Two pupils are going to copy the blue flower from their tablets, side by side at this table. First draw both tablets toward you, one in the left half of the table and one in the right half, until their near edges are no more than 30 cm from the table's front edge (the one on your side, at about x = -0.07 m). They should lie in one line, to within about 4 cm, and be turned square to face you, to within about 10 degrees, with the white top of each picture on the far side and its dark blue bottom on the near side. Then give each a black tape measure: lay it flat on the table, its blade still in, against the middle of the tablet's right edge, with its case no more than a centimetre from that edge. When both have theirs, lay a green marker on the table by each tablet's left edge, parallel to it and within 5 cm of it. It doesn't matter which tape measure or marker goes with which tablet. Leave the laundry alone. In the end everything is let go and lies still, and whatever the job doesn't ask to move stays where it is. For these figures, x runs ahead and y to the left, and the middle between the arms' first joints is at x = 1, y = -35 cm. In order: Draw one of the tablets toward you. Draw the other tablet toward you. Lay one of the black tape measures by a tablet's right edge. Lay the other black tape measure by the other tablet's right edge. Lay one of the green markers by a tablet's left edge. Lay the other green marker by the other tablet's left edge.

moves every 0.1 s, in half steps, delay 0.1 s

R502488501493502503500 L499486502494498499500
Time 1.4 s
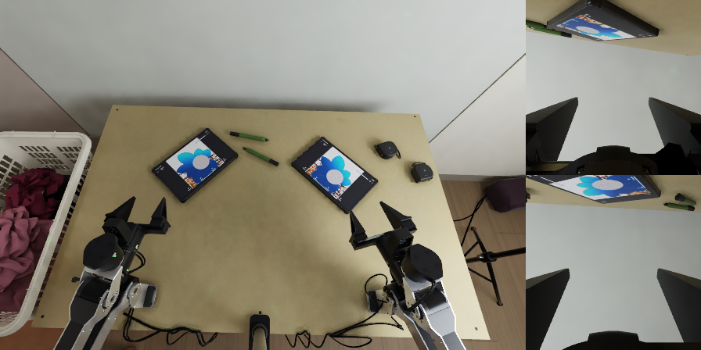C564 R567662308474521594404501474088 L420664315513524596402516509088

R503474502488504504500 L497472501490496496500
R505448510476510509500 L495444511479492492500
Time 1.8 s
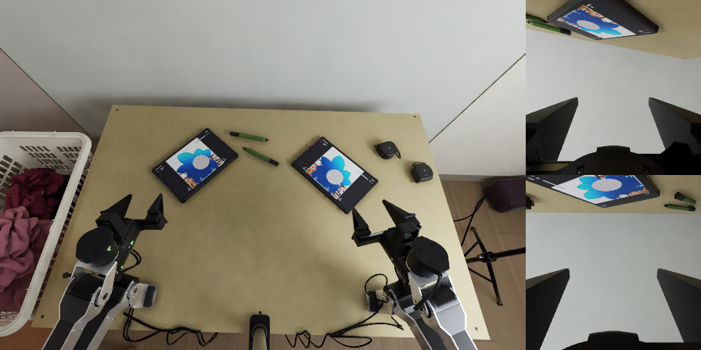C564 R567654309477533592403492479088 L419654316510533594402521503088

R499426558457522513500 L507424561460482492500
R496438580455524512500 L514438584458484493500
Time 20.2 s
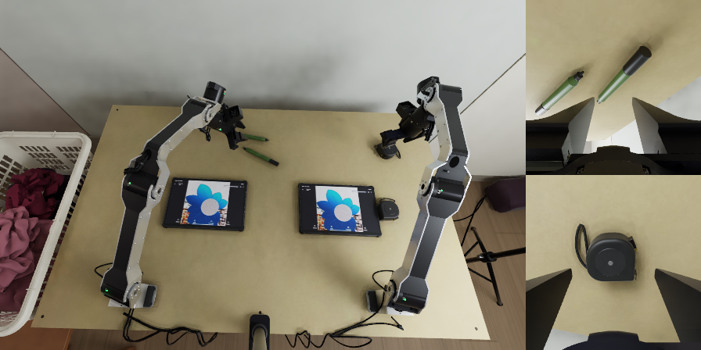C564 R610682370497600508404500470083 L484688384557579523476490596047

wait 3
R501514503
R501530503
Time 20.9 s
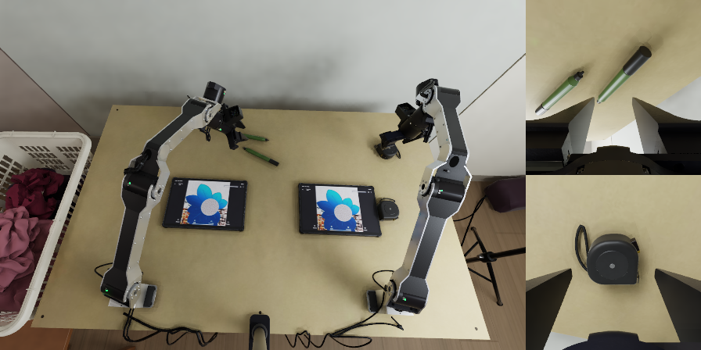C564 R611687370497600508404500470082 L484688384557579523476490596047

R496552502500500500495
R497544498
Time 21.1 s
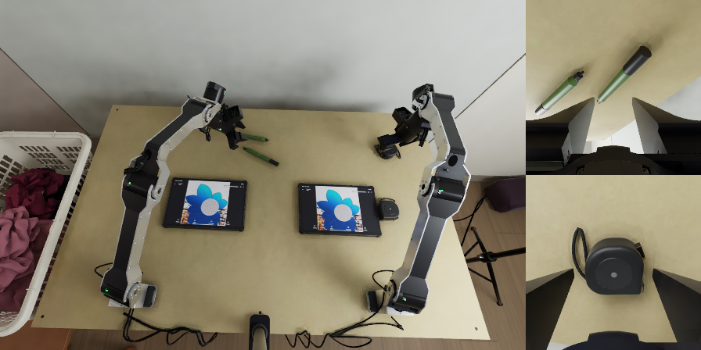C564 R611692371497600508404500470078 L484688384557579523476490596047

R497524501498500499471
R498512499498500499472
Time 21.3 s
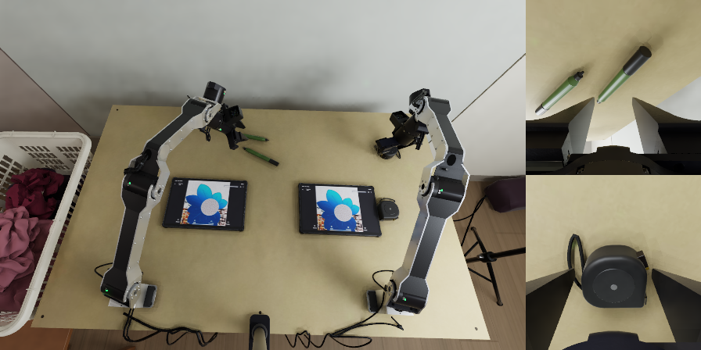C564 R611695370497600508404500470065 L484688384557579523476490596047

R497502501500500500484
R499500502500500500488
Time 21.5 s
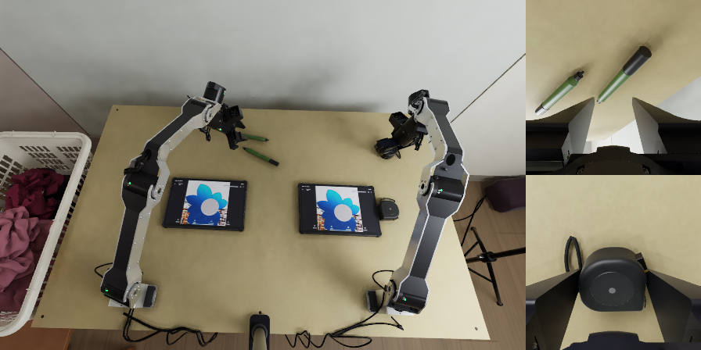C564 R611695370497600508405499470062 L484688384557579523476490596047

R499480497500500500488
R498460492500502500488
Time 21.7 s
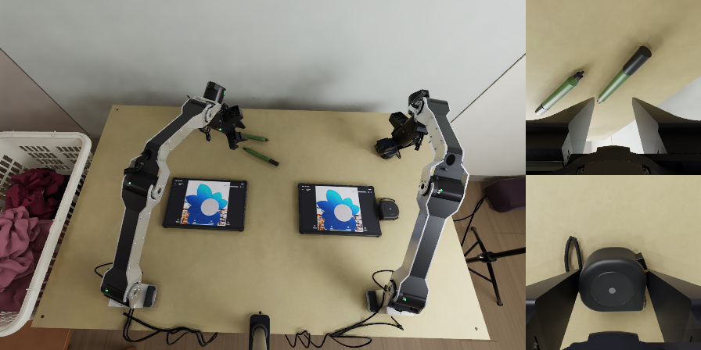C564 R611695370497600507405499470062 L484688384557579523476490596047

R465438474501492498490
R435420465504480498490
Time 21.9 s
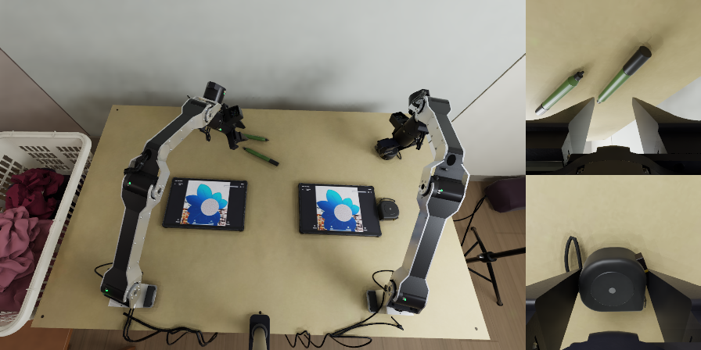C564 R609691368497600506405499470062 L484688384557579523476490596047

R394436451506466499490
R375464444503460499490
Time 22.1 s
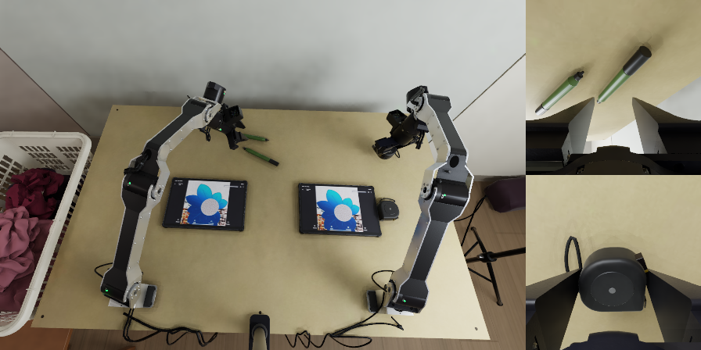C564 R600685364496600507409499459062 L484688384557579523476490596047

R365484438500458500490
R366488439502458501490
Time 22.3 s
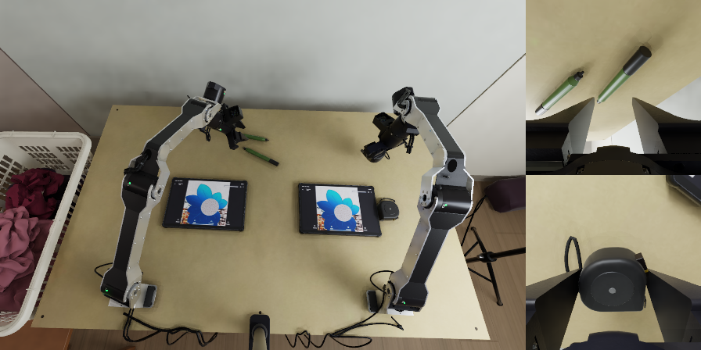C564 R586684358495600505415499447062 L484688384557579523476490596047

R367488442504458500490
R367490442503458499490
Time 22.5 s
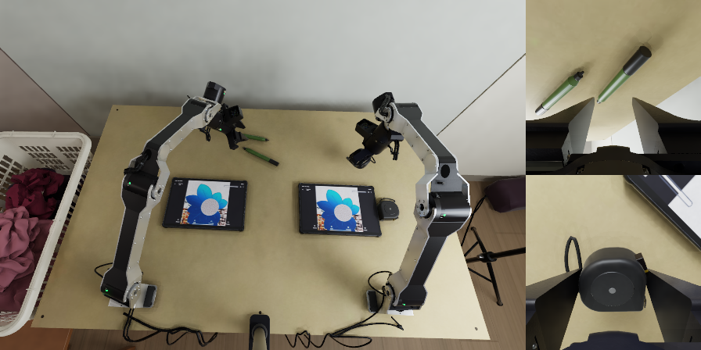C564 R574684352494600505424499435062 L484688384557579523476490596047

R367490442502458501490
R369492443502458501490
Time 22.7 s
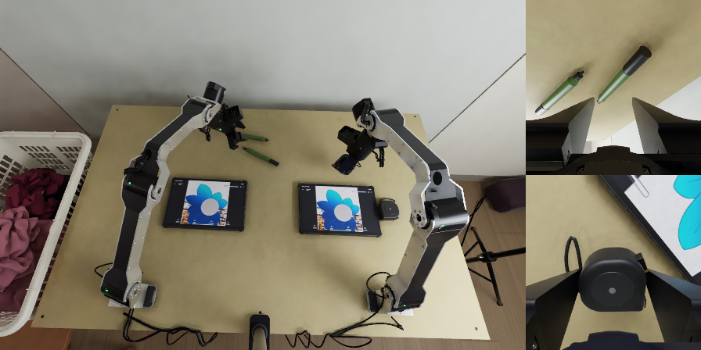C564 R557683345493600503437499423062 L484688384557579523476490596047

R369494445503458499490
R366494446504456500490
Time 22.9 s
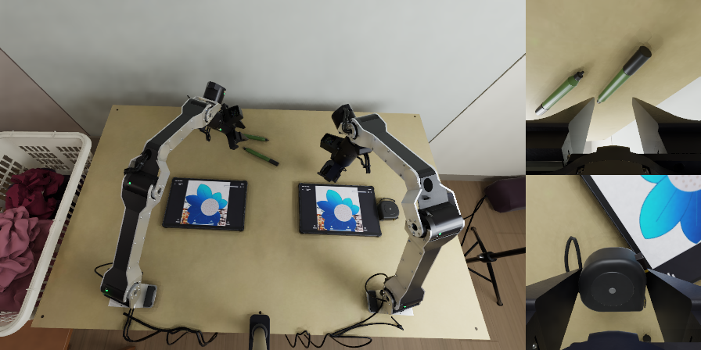C564 R548683341493600503445498416062 L484688384557579523476490596047

R366494443503456502490
R368494444502456501490
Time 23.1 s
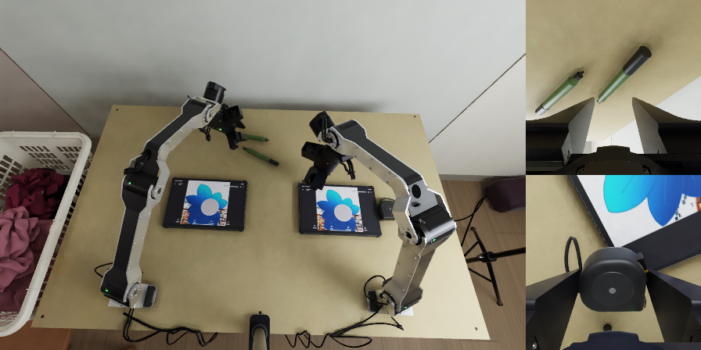C564 R535683335492600502458499409062 L484688384557579523476490596047

R369496445500458500490
R368498447500458500490
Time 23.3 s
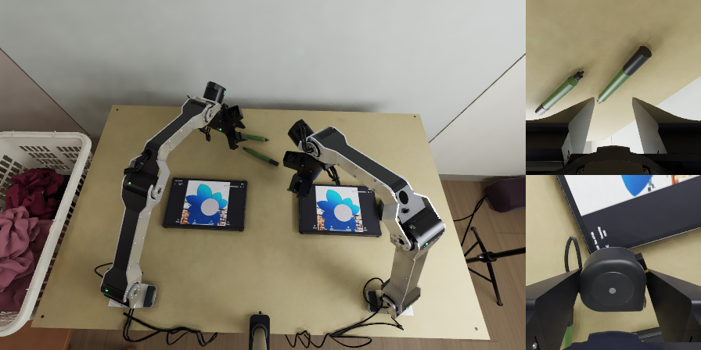C564 R522683330492600501472499404062 L484688384557579523476490596047

R368506447502458501490
R370516448502458501490
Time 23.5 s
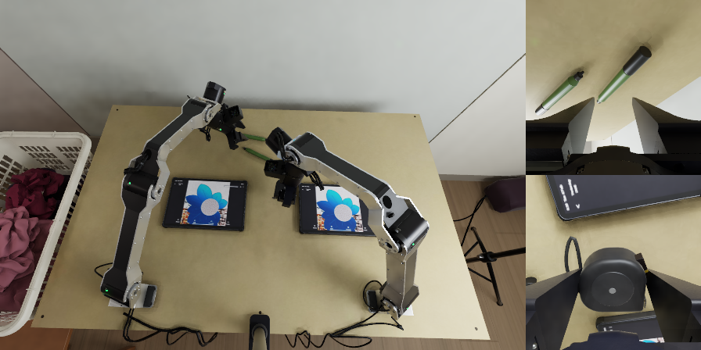C564 R509683325491600500486499401062 L484688384557579523476490596047

R404540462501470498490
R436560477501480498490
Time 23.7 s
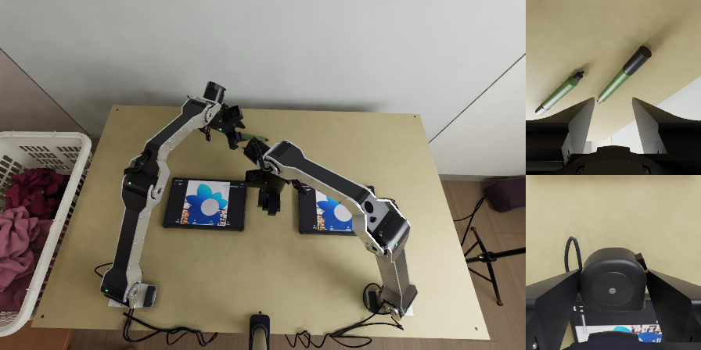C564 R498686319491600499499499400062 L484688384557579523476490596047

R474560493501492498490
R494550499
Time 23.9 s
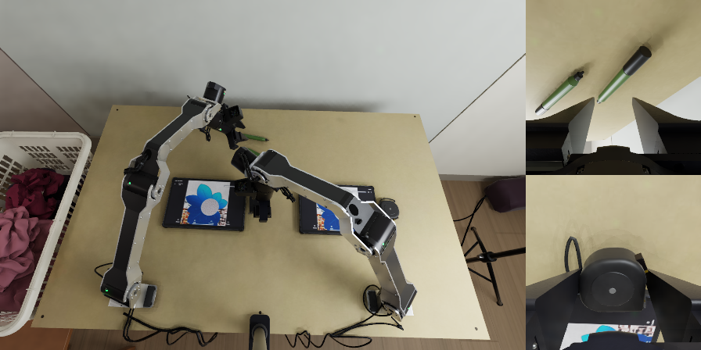C564 R495692319491600499502499400062 L484688384557579523476490596047

R500524500
R502508501
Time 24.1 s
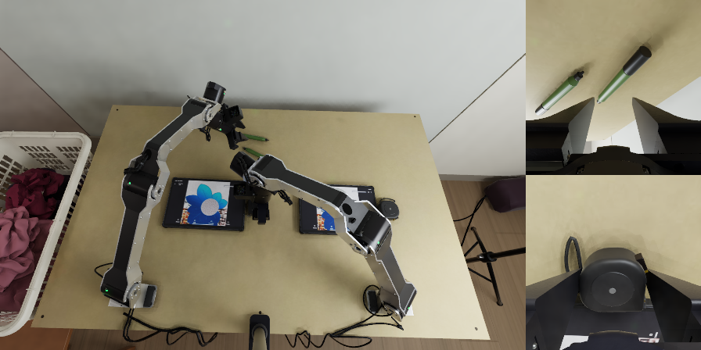C564 R495695318492600498502499400062 L484688384557579523476490596047

hold
hold
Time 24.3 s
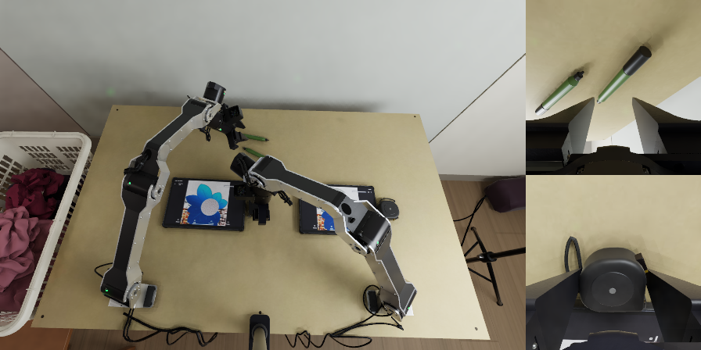C564 R495695318492600498502499400062 L484688384557579523476490596047

R498498503
R498498503
R498498503
hold
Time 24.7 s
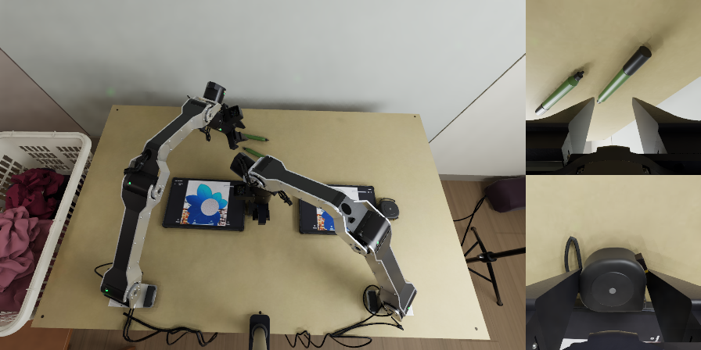C564 R495695319492600499502499400062 L484688384557579523476490596047

hold
R487500502
R476500501
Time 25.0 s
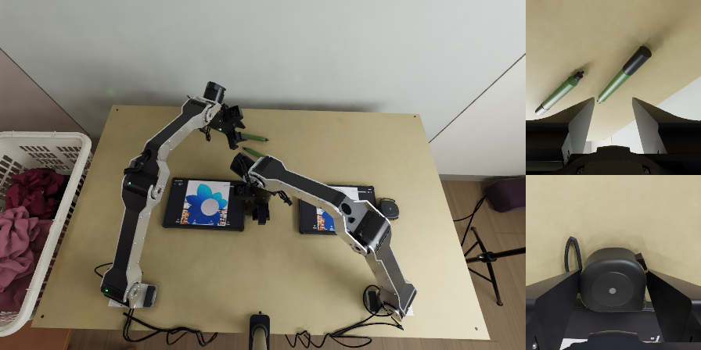C564 R495695319492600499502500400062 L484688384557579523476490596047

R471502501
R472502497
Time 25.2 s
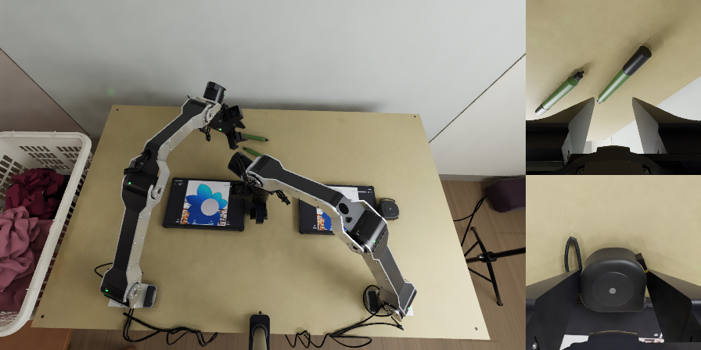C564 R493695319492600500502500400062 L484688384557579523476490596047

R478502498
R487502499
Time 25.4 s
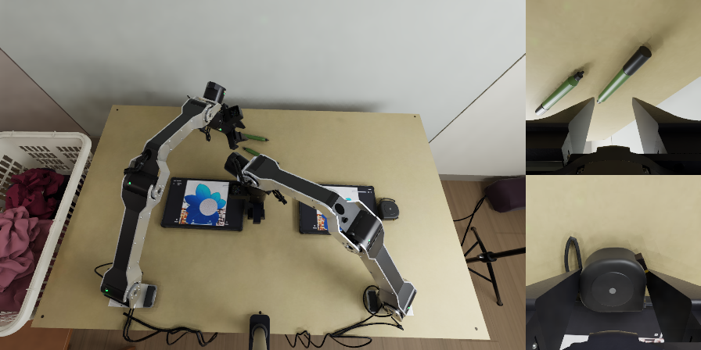C564 R491695319492600500502500400062 L484688384557579523476490596047

R494502499
R495502497
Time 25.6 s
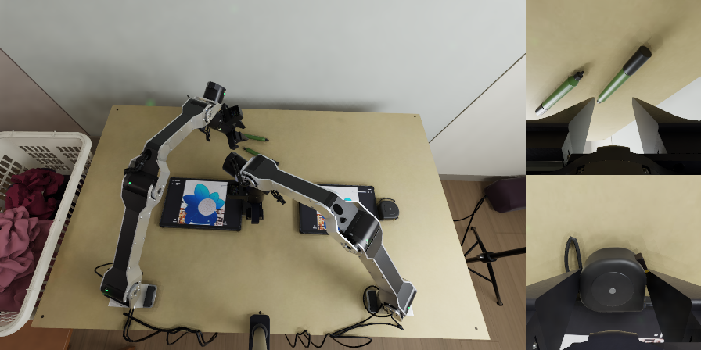C564 R491695319492600500502500400062 L484688384557579523476490596047

R495502497499500502514
R495500497499500502512
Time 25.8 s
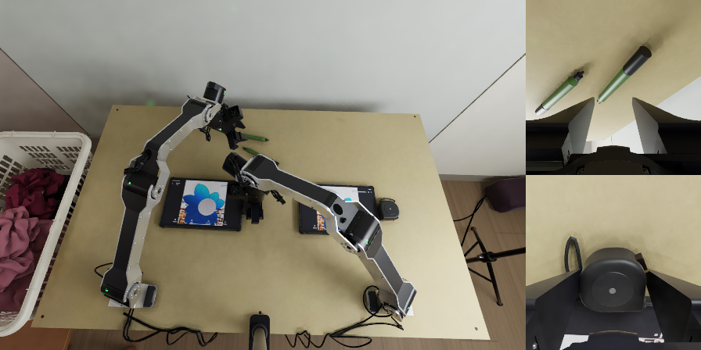C564 R490695319492600500502500400065 L484688384557579523476490596047

R497498498497500501508
R500496500
